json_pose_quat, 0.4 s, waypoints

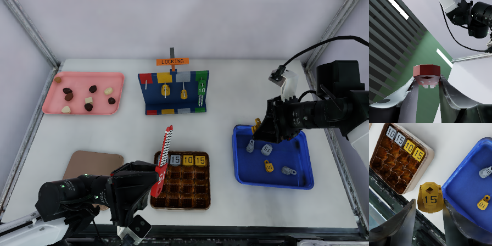R 284 -216 245, 35 61 -71, 53 -76 -39, 31. L 132 26 356, -15 -92 35, 63 -36 -69, 26. Camera 27 -23 737, 49 1 -87, 1 -100 0
{"right": {"position": [0.284, -0.216, 0.245], "rotation": [0.278, -0.900, -0.211, -0.262], "gripper": 0.031}, "left": {"position": [0.132, 0.026, 0.356], "rotation": [0.236, 0.248, 0.512, -0.788], "gripper": 0.026}}

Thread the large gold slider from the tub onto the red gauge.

{"right": {"position": [0.268, -0.153, 0.328], "rotation": [0.374, -0.845, -0.182, -0.337], "gripper": 0.000}, "left": {"position": [0.131, 0.027, 0.357], "rotation": [0.238, 0.249, 0.512, -0.787], "gripper": 0.000}}
